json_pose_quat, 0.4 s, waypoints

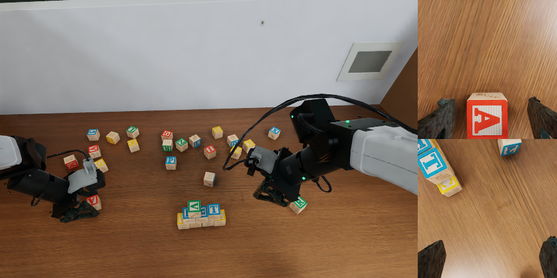R 284 -142 130, 27 43 -86, 88 -47 4, 65. L 320 295 22, 15 -46 -88, -94 -35 3, 65. Camera -6 4 569, 71 -5 -70, -6 -100 1
{"right": {"position": [0.284, -0.142, 0.130], "rotation": [0.119, -0.825, -0.499, -0.236], "gripper": 0.065}, "left": {"position": [0.320, 0.295, 0.022], "rotation": [0.151, 0.799, -0.548, 0.196], "gripper": 0.065}}

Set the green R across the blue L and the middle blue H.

{"right": {"position": [0.288, -0.247, 0.090], "rotation": [0.062, -0.910, -0.314, -0.265], "gripper": 0.066}, "left": {"position": [0.320, 0.295, 0.024], "rotation": [0.150, 0.798, -0.550, 0.198], "gripper": 0.066}}
